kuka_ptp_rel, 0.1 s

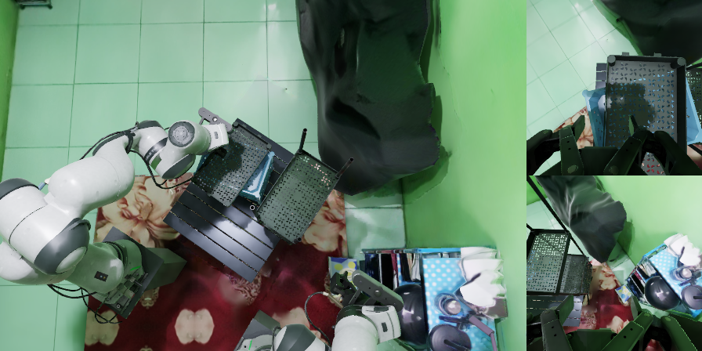R joints -2 -63 -9 -162 -6 128 -6, 354 -370 708, 48 -2 -88, -2 -100 1, 89. L joints 10 2 -19 -146 6 160 -14, 507 223 453, 22 -1 -98, -2 -100 1, 74. Camera 283 -116 1766, 17 11 -98, 53 -85 0

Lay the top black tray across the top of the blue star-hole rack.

L: PTP_REL {A1 -0.36, A2 -1.75, A3 0.25, A4 -0.06, A5 -1.25, A6 -1.55, A7 0.93}
L: GRIP(88.9)
